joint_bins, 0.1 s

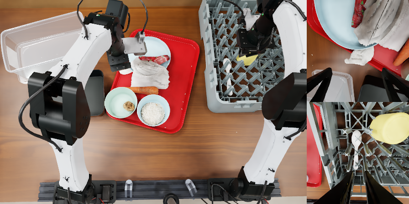R joints -4 129 127 -87 1 -5, 432 -284 160, -1 0 -100, -1 -100 0, 22. L joints -14 125 105 -58 -3 64, 460 141 101, 21 -1 -98, -96 -21 -20, 85. Camera 66 30 789, 30 -1 -95, -2 -100 0

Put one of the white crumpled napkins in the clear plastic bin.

128 128 128 128 128 128 61 128 128 126 129 129 128 235
